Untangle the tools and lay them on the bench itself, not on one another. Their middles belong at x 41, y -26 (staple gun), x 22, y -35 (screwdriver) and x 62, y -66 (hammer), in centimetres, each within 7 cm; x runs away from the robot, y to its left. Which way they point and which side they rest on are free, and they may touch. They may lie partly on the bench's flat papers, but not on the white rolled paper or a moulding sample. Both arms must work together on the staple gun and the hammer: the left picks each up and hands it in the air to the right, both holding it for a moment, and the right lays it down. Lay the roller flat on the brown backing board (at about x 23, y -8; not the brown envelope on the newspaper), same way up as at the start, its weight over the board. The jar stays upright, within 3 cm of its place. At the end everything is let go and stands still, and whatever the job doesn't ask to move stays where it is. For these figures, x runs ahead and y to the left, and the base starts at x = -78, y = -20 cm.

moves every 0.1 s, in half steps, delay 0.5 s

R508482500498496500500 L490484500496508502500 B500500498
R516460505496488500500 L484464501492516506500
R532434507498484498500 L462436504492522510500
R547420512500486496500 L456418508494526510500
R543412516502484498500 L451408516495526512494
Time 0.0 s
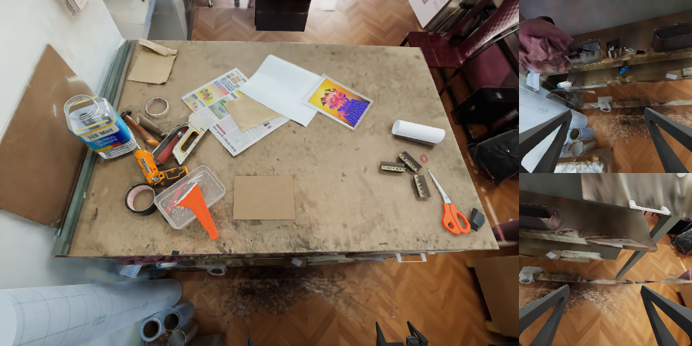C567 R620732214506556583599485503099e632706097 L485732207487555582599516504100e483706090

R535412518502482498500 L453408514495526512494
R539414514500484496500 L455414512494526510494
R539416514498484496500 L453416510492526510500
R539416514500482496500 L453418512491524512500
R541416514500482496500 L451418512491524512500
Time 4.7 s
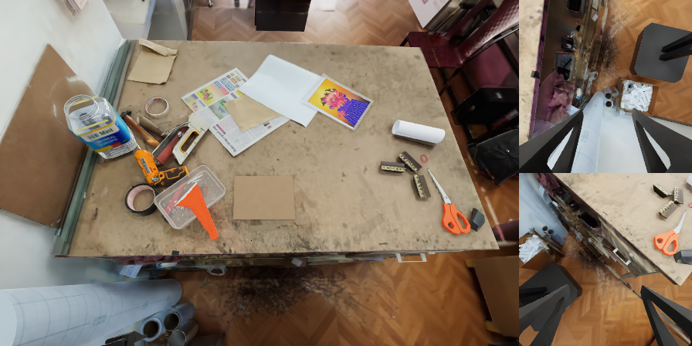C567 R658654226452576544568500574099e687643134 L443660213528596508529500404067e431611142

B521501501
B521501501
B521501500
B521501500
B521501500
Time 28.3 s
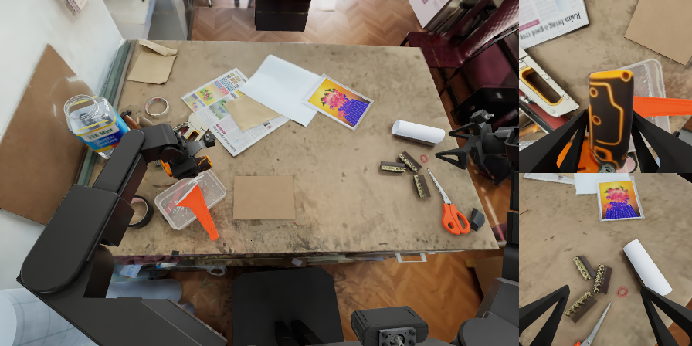C567 R647654343452576543566500575099e678643252 L456667327514599507542500409055e425602256

L587490490502508498490e522484526
L583490489502508498490e524482528
L583490489502508500490
L583496485500506500490
L583498485500506498490
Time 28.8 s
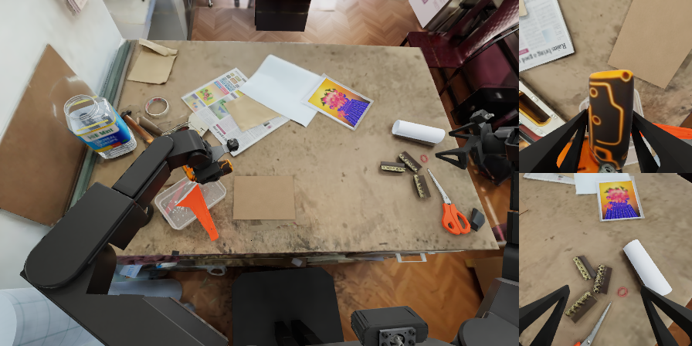C567 R647654343452576543566500575099e678643252 L472668324515599507542500409055e426601258

L585498486502506498490
L583500485502506498490
L585500484500508498490
L585502484500506498490
L585504484500506498490
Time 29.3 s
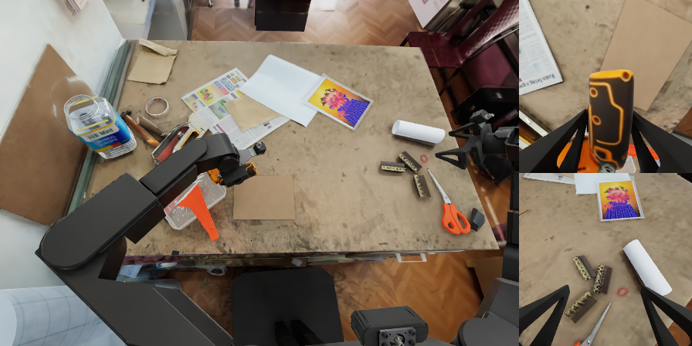C567 R647654343452576543566500575099e678643252 L490668322514599507541500409055e432599265

L585504484498506496490
L585506484498506496490
L583508483500506496490
L583508481500506496490
L585506482498506496490
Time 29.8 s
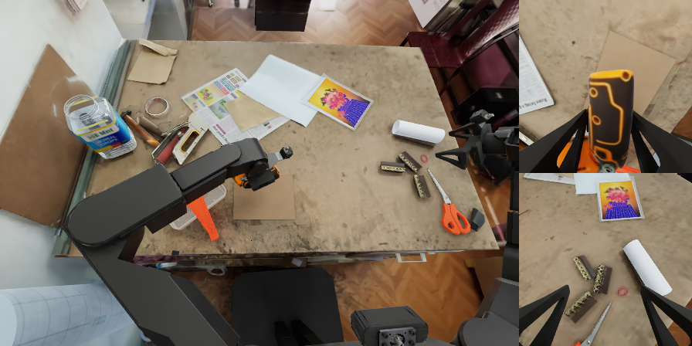C567 R647654343452576543566500575099e678643252 L507669320513599508540502408055e440598273

L585506482498506496490
L585506484
L583508483
L583508481
L585508484
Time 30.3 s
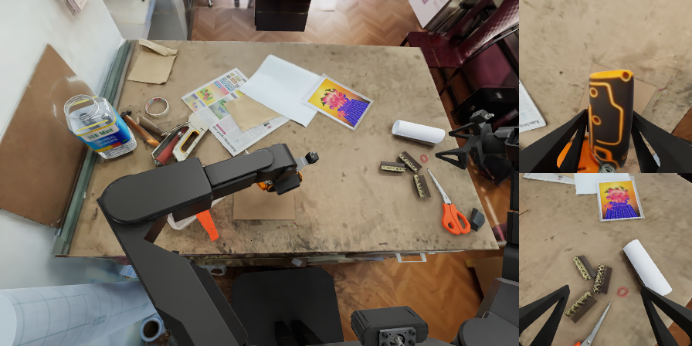C567 R647654343452576543566500575099e678643252 L525670318513599508539502408055e451599281

L583506485
L583506487500502496490
L583506489
L583506489498502496490
L583506489
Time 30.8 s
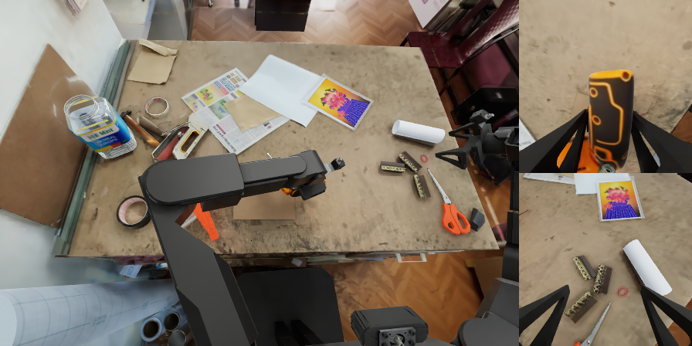C567 R647654343452576543566500575099e678643252 L541672315513599508537503407055e463600289

L581506491
L581506489498502496490
L583508487
L581508489
L555504494
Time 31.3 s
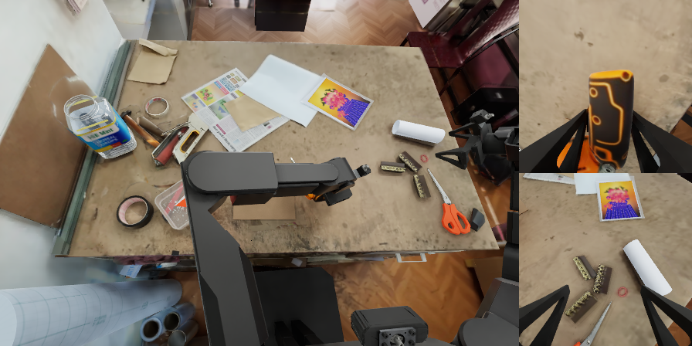C567 R647654343452576543566500575099e678643252 L561675311513599508535503406055e481602295

L544508495
L542510497
L546514497
L543510489
L531512492
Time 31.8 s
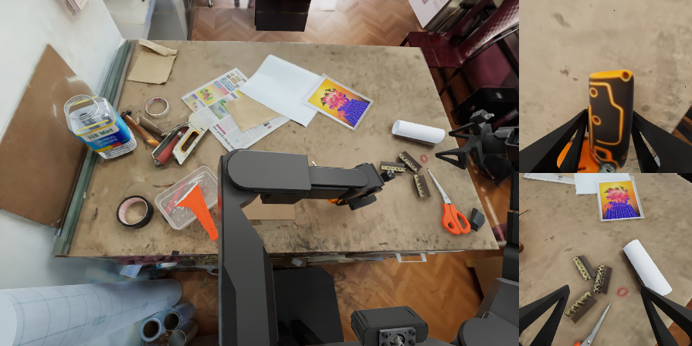C567 R647654343452576543566500575099e678643252 L578677309514599508533504406055e497605297

L520514499
L520516499
L520516495
L520514495
L518514497
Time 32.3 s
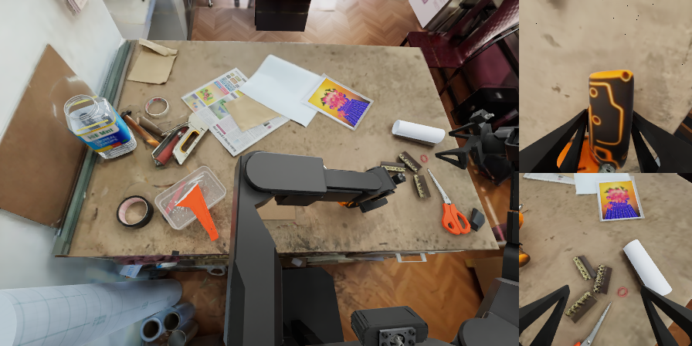C567 R647654343452576543566500575099e678643252 L586679307514599508533503406055e505607297

L516514499
L512512497
L510508497
L508506499
L508504499
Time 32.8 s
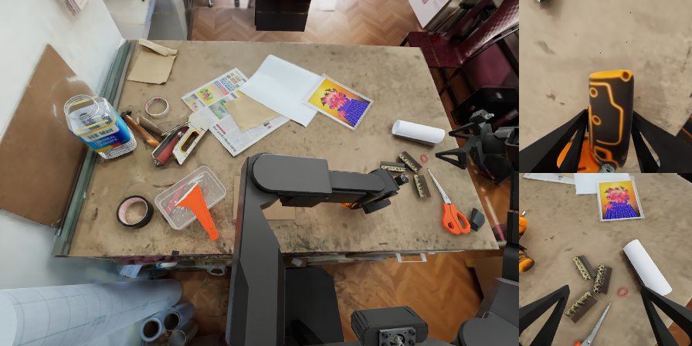C567 R647654343452576543566500575099e678643252 L589682307515599507534502406055e508609297

L506504498
L506504496
L506504496
L504500498
L504498500
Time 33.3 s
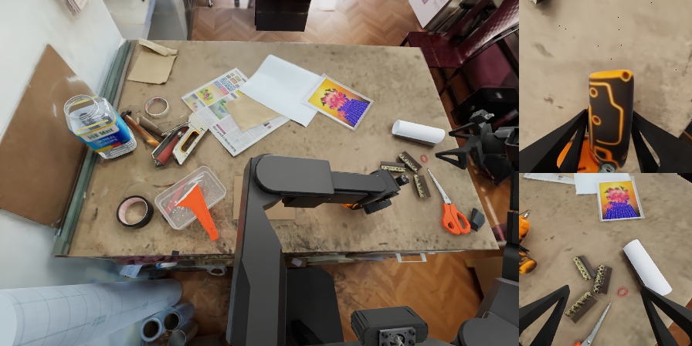C567 R647654343452576543566500575099e678643252 L590683307515599507534502406055e509610297

L502496502
hold
hold
hold
hold
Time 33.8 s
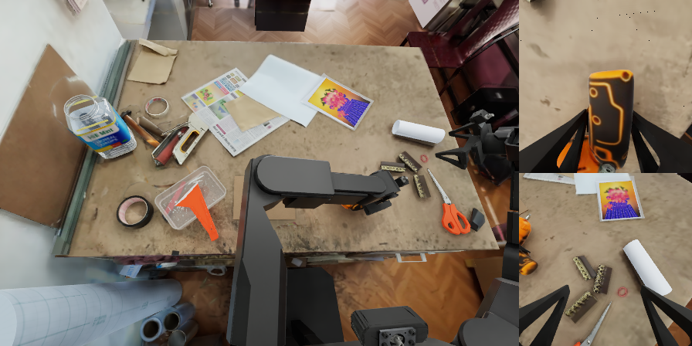C567 R647654343452576543566500575099e678643252 L590684307515599507534502406055e510611297

hold
L500510500502502500490
L500518500
L498522498
L496522500
L496520500
L496522500e500524502
L496522498e500528502
L498520494
L500504500
L498504500
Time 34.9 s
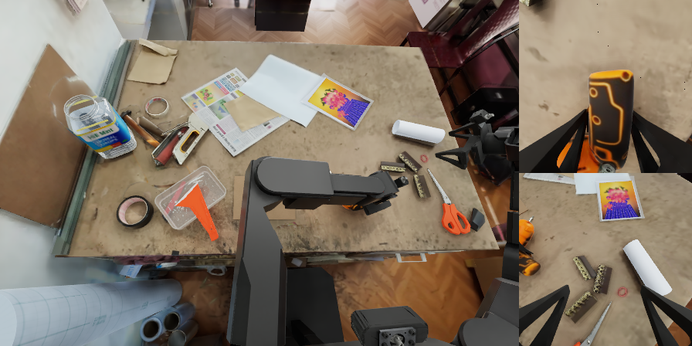C567 R647654343452576543566500575099e678643252 L592686307517598508534502406055e510613298

L498504500
L498504498
L498504498
L498504498
L498504498500500502514
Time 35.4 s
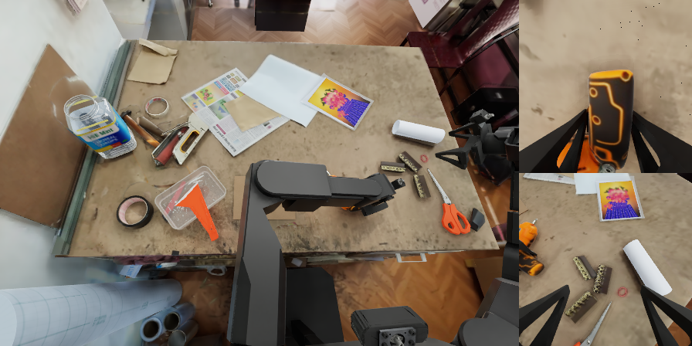C567 R647654343452576543566500575099e678643252 L591689307516598508534503406055e510616298

L498504498500500502512
L498502498500500500511
hold
L496504498
L496502500
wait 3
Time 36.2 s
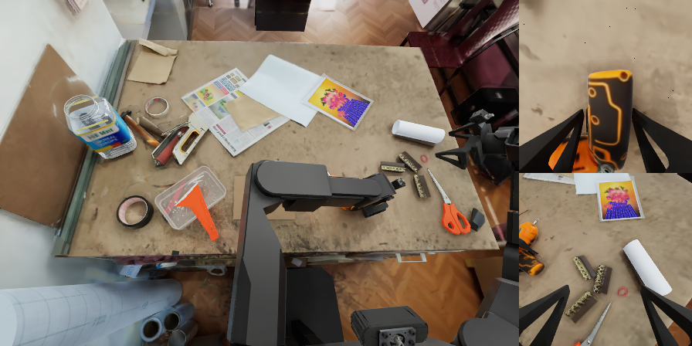C567 R647654343452576543566500575099e678643252 L591689307516598508534503406065e510616298

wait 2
L498478498
L494458496
L490434493
L486414501
L472416504
L458428503
L440450502
L432462504
L426474501
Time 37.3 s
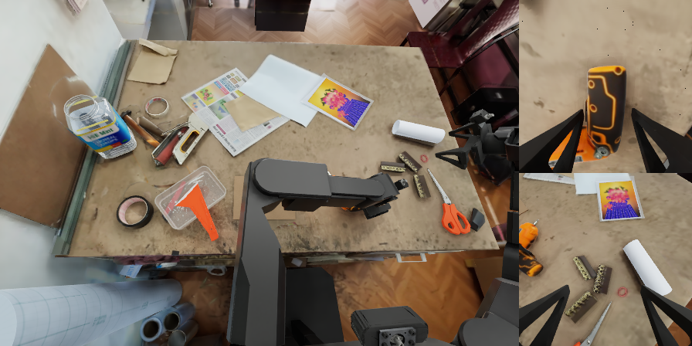C567 R647654343452576543566500575099e678643252 L591686305515599507533502406065e509615298

L426478501500500502500
L426478501500500502495e433462486
L426478501500500500495e433460482
L420480505504502502495
L418488503
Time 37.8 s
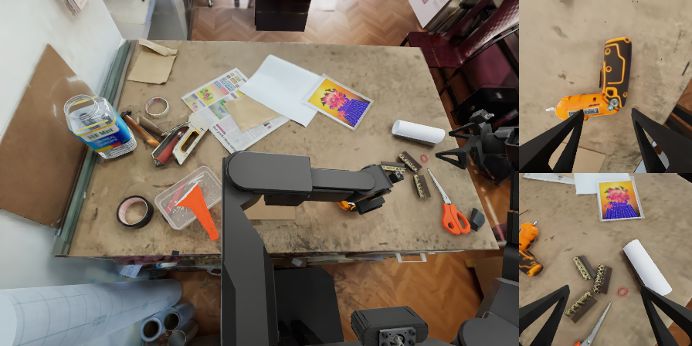C567 R647654343452576543566500575099e678643252 L578673306515598508534502406065e495606297

L422488501
L422486503500498502500
L422484505
L422486505
L422486505502498502495e438470464
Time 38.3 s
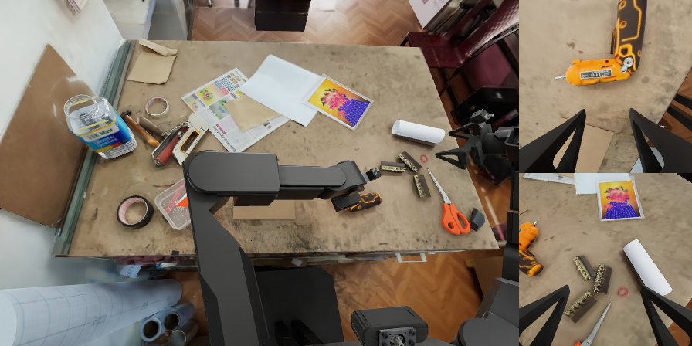C567 R647654343452576543566500575099e678643252 L561670306515599507533501406060e478601294

L422486505502500502495e440470462
L420484505
L422488503
L422490501
L422488503502498502500
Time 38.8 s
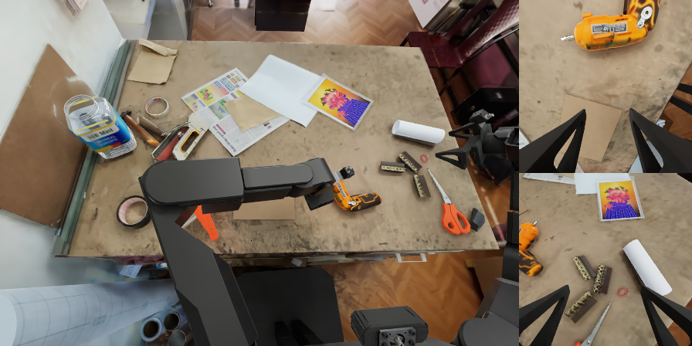C567 R647654343452576543566500575099e678643252 L543669307515599506534500406058e462600288

L422486505
L422488505
L422488505502496502495
L420490505502496504495
L421488509
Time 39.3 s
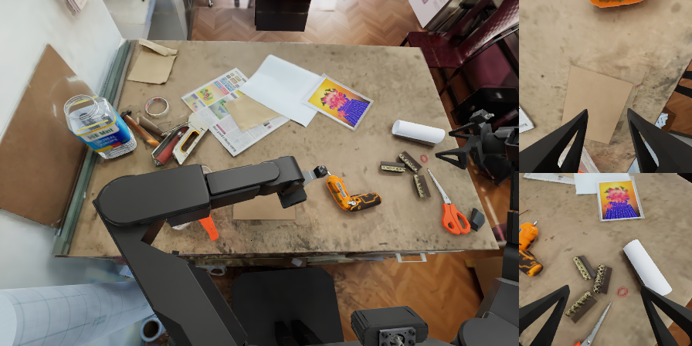C567 R647654343452576543566500575099e678643252 L525668307515599505533500405054e447597279

L419490511
L417490513504494502500
L417490511502494502500e465486450
L419490511502494500500e469486450
L417488513502494500500
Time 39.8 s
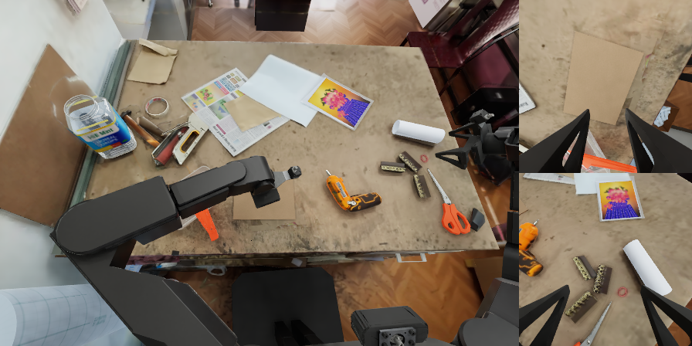C567 R647654343452576543566500575099e678643252 L508667306514599504532500405049e435597268

L415490510502492502500
L415490512504492502500
L419490511504494502496
L417490511502494502500
L415490508502494500500
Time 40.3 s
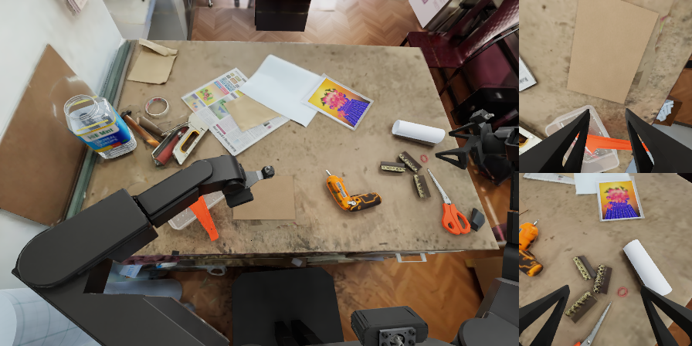C567 R647654343452576543566500575099e678643252 L490667306513599504531499405049e427597257

L415490510504494500500
L413490510502492502500
L415490510502492502500
L417488511504494500500
L413490508502492500500
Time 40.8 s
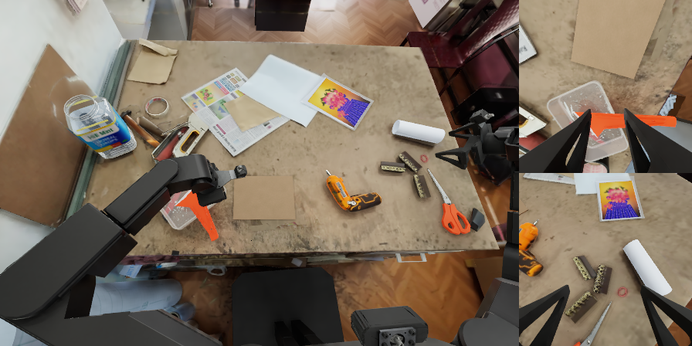C567 R647654343452576543566500575099e678643252 L473667306513599503531499405044e421598248

L413488508502492502500
L415490508502494502500
L415490506504494500500
L413490506504492500500
L413490506502492500495
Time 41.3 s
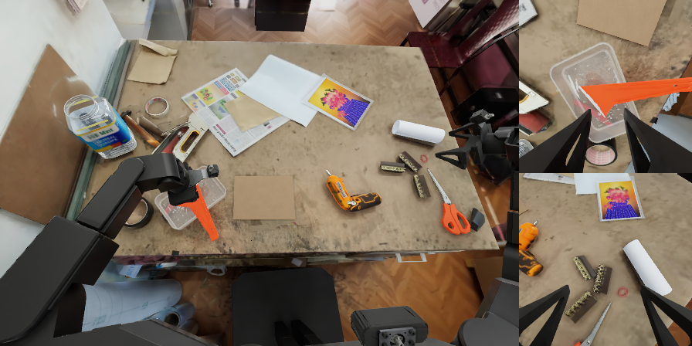C567 R647654343452576543566500575099e678643252 L455667307512599503531499405044e417599241

L415492506502492502495
L417492509502492500500
L420494505502494500500
L416498504502492502500
L425496507502492498500
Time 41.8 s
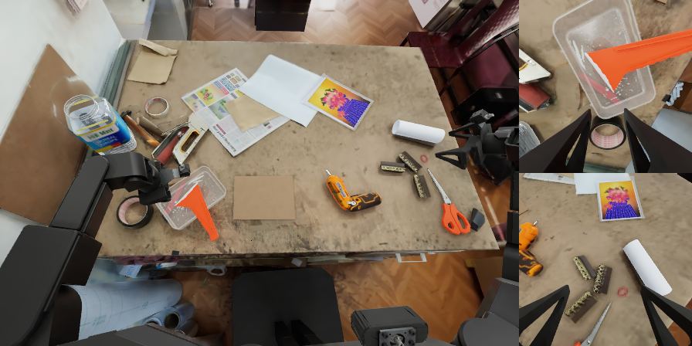C567 R647654343452576543566500575099e678643252 L436667307511599503531499405043e416600238

L453496509502494498500
L465504512
L469512508
L469516510
L479506509
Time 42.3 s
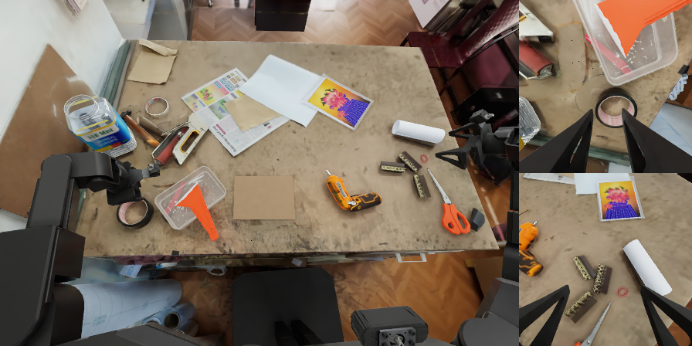C567 R647654343452576543566500575099e678643252 L419666306509600503532500405039e416601238

L495498510
L499500512
L501508508
L506512506
L502514504
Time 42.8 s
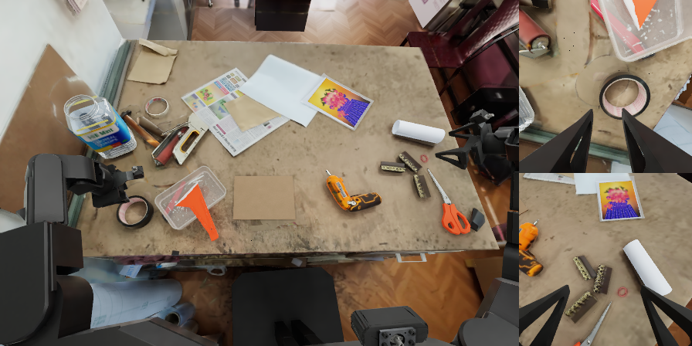C567 R647654343452576543566500575099e678643252 L407671306510599503535500406039e416604240

L504512506e505490510
L504512506e507486511
hold
L507490509
L507486511
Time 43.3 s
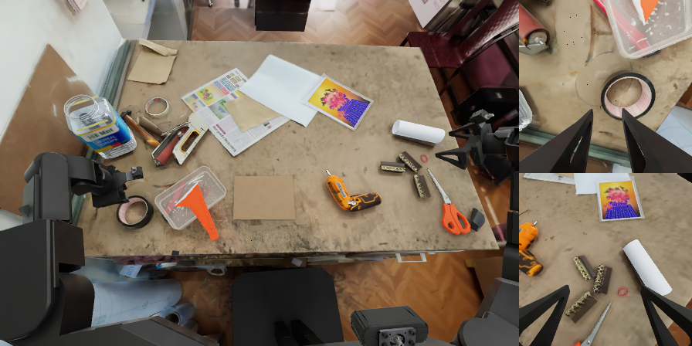C567 R647654343452576543566500575099e678643252 L406673307509600504535500406039e416604241

L507486511
L505488510
L507488511
L505490508
L504494504
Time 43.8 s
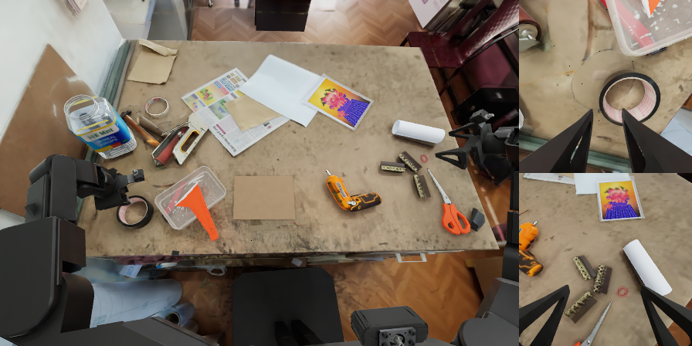C567 R647654343452576543566500575099e678643252 L406677306510599503536499407039e417604242

hold
hold
hold
L500516504
L499532508
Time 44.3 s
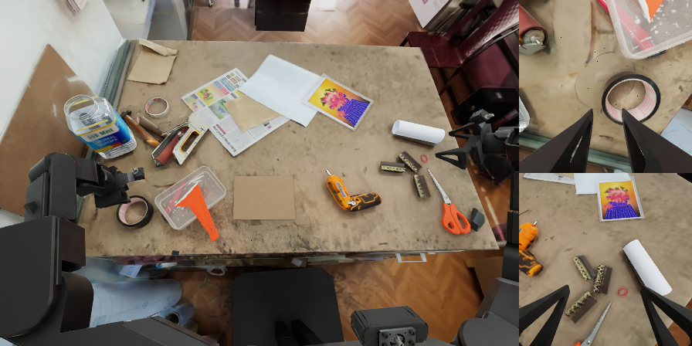C567 R647654343452576543566500575099e678643252 L406675307510599504535501406039e417603243

L500532504
L502534498
L496530500e507498512
L496532494e507496514
L491524487492500505500
L496510498
L500512502
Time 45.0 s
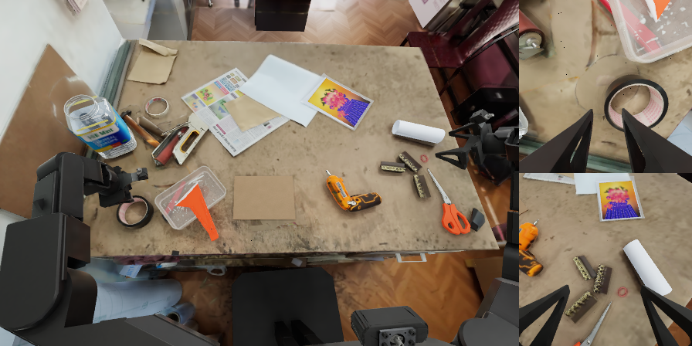C567 R647654343452576543566500575099e678643252 L407679309510599505534501406039e418605244

L496518498
L494522494
L495524492
L495522490e505496508
L497516492e504494506
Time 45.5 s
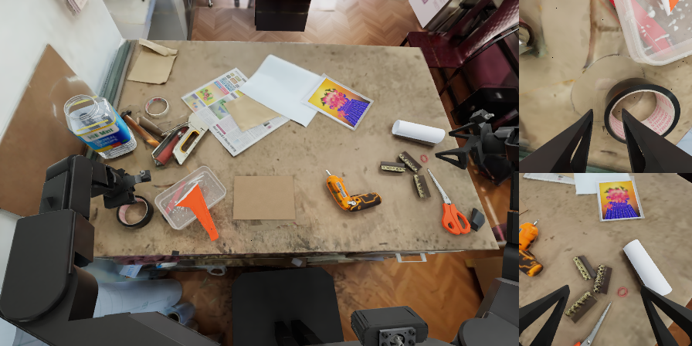C567 R647654343452576543566500575099e678643252 L407683309510599504535501406039e419605247

L495506492
L502494504
L502496504
L500496504
L500498502502498498462
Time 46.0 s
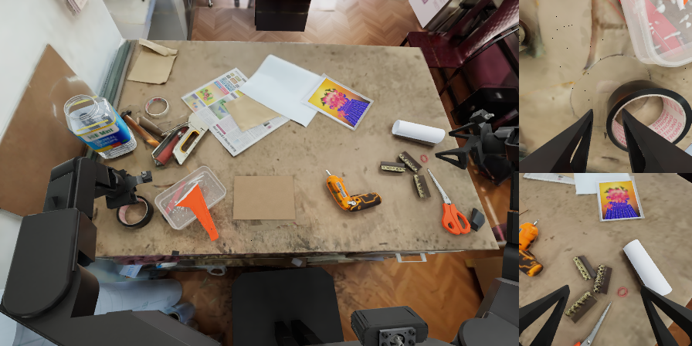C567 R647654343452576543566500575099e678643252 L406687309510599504535500406039e419605248

L500498502502500500462
L500498500502500500476
L496500498500500500490
L498500498500500500490
L496500498500498502490
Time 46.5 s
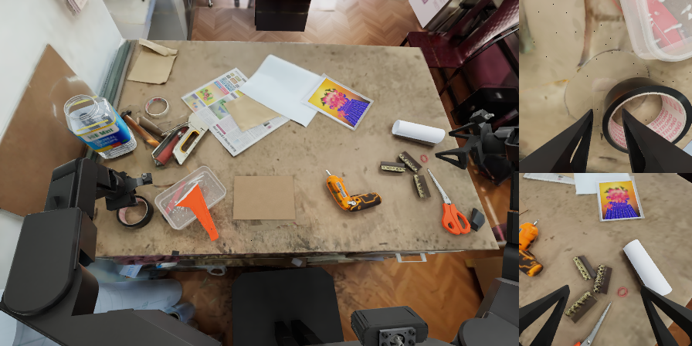C567 R647654343452576543566500575099e678643252 L406687308509600503535499406032e419605248

hold
hold
hold
hold
L502490504
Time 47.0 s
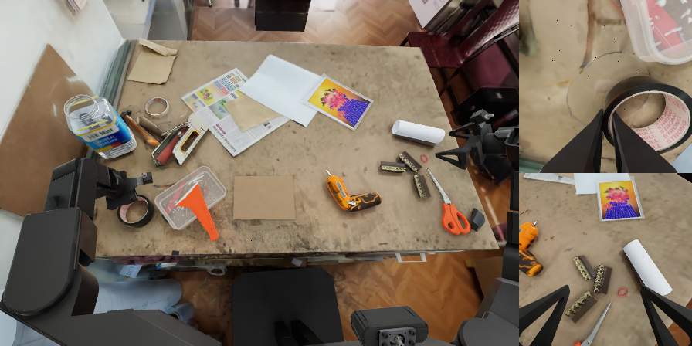C567 R647654343452576543566500575099e678643252 L406687309509600504535500406012e419605248

L501482510
L504482528
L505488540
L506494534
L504500526
L497502518
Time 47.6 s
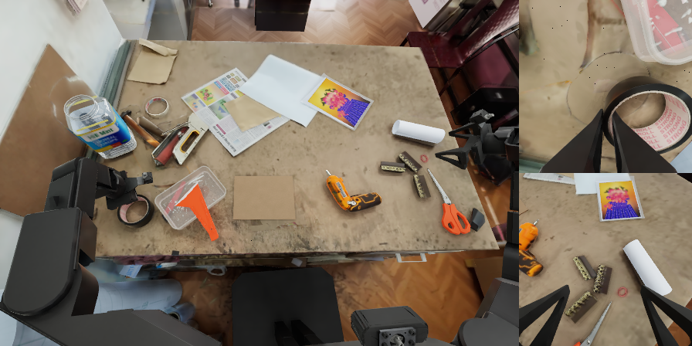C567 R647654343452576543566500575099e678643252 L407687309509600503535500406012e420605249

L499502522
L503506520e522498532
L503508512e518498525
L496514502496500504490
L496514502
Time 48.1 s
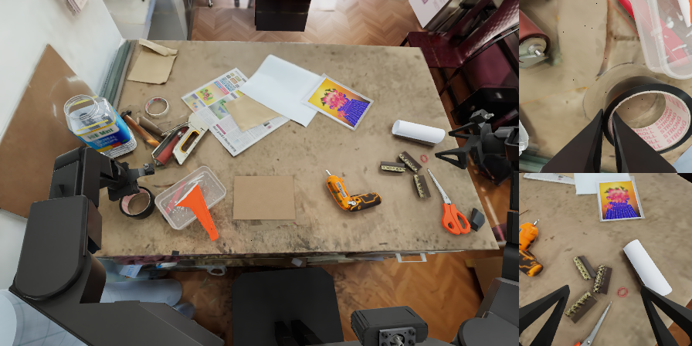C567 R647654343452576543566500575099e678643252 L408684315510599505535501406012e423604254

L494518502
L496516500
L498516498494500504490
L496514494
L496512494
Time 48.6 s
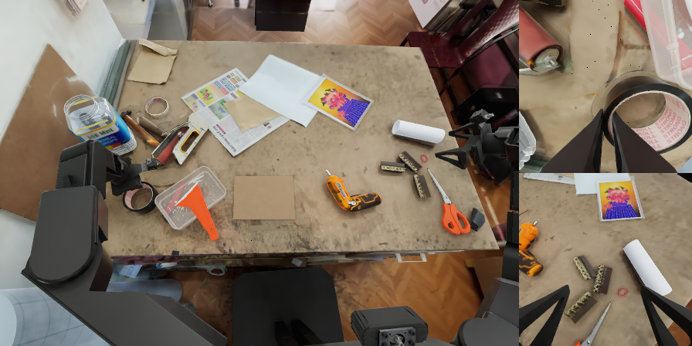C567 R647654343452576543566500575099e678643252 L409684319511599505535501406012e426603258

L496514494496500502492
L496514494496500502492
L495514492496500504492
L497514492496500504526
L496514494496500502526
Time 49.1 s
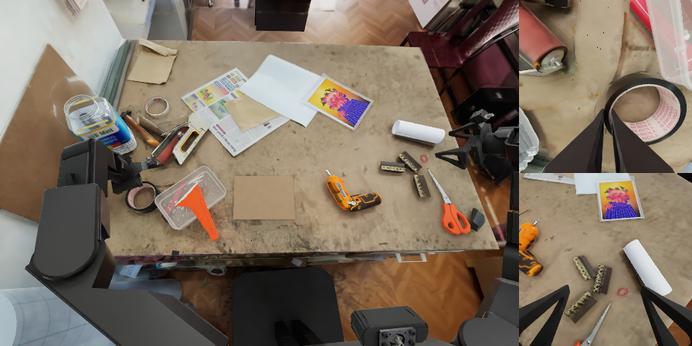C567 R647654343452576543566500575099e678643252 L409685320511599506535502406010e426604259

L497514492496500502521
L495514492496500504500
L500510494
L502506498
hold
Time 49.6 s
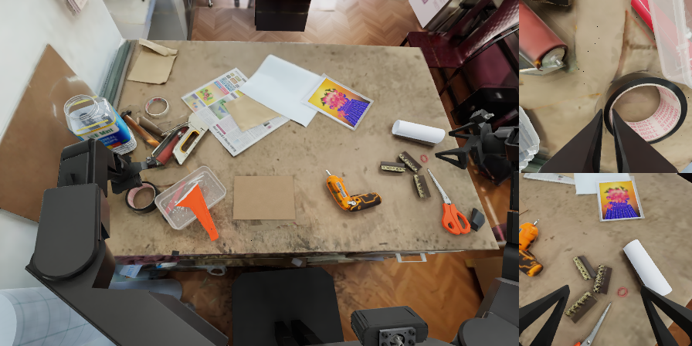C567 R647654343452576543566500575099e678643252 L409685321511599506535502406022e426604259

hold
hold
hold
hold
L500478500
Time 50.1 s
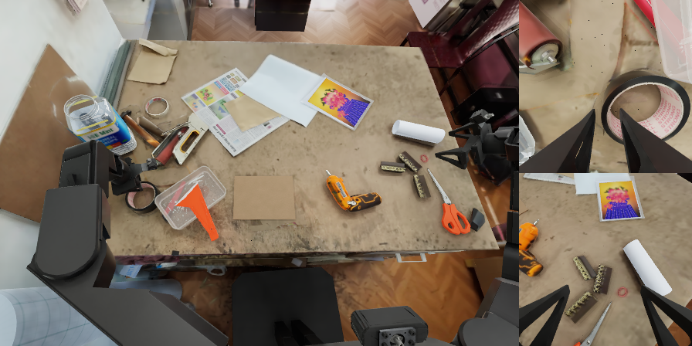C567 R647654343452576543566500575099e678643252 L408686320510599505535501406033e427604260

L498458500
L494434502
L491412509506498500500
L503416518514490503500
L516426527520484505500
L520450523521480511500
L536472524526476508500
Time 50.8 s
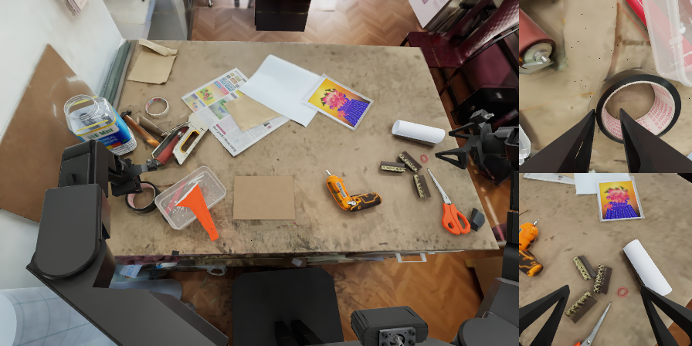C567 R647654343452576543566500575099e678643252 L409684318510599502535498406033e426603259

L553490519521480509500e466510442
L567490524524482506500e467524452
L576488535530482500500
L576494531526482504500
L576492531526484506500
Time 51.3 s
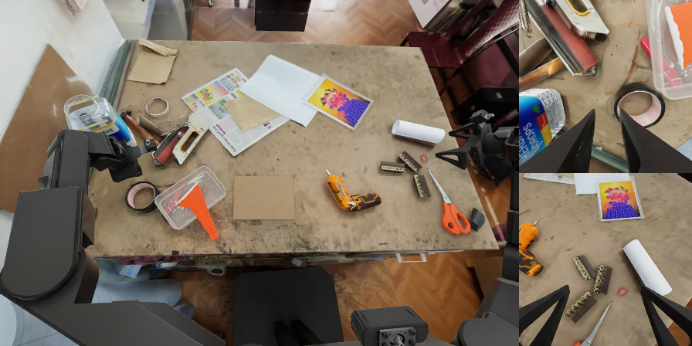C567 R647654343452576543566500575099e679643252 L414669327504598518548514413033e424596253

L574492531526484506500
L572492533526482508500
L572494535526482508500
L583496542526486508500
L577496543526486508500e523528552
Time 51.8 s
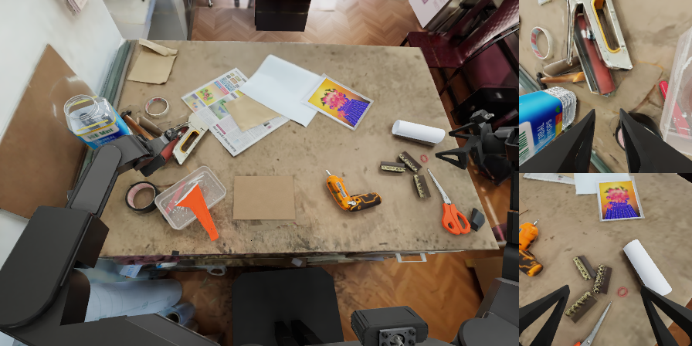C567 R647654343452576543566500575099e678643252 L426667336488592539564537433033e420598246

L554498528516492505500e514524533
L534510524512494501500
L512508531514490503500
L514514531512492503500
L510506527510494503500
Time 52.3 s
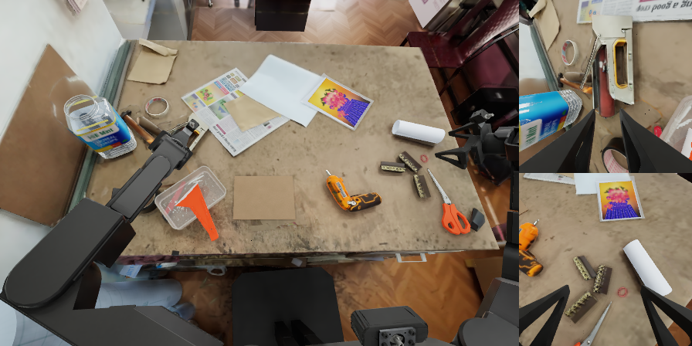C567 R647654343452576543566500575099e678643252 L439666345471579554573555460033e422602252

L495502518506496502500
L483500515
L481502513
L485504511
L489504511
